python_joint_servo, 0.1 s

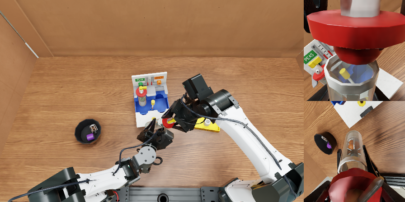R joints 31 86 82 -64 -29 67, 249 -12 248, 4 58 -81, -51 -69 -52, 52. L joints -60 71 15 46 -41 27, 258 32 188, 94 -30 -15, -33 -77 -55, 38. Camera -18 47 923, 46 1 -89, 1 -100 -1
right.servo_j([0.544, 1.495, 1.435, -1.120, -0.501, 1.174])
right.gripper.move(0.052)
left.servo_j([-1.043, 1.243, 0.258, 0.796, -0.720, 0.470])
left.gripper.move(0.038)

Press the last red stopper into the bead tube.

right.servo_j([0.546, 1.494, 1.436, -1.114, -0.514, 1.178])
right.gripper.move(0.040)
left.gripper.move(0.028)
